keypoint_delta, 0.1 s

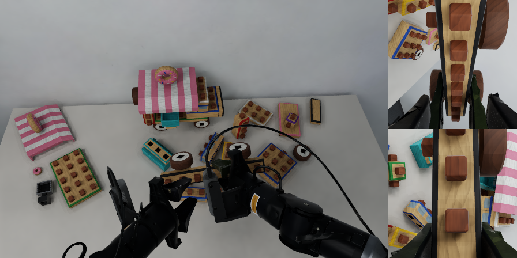R 55 581 263, -48 58 66, -19 -80 56, 31. L -14 557 207, 55 40 74, -20 -79 58, 42. Camera 800, 0 84 54, 100 0 0

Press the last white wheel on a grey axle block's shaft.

R500500500494475518506525483 L508504509491497506492506502
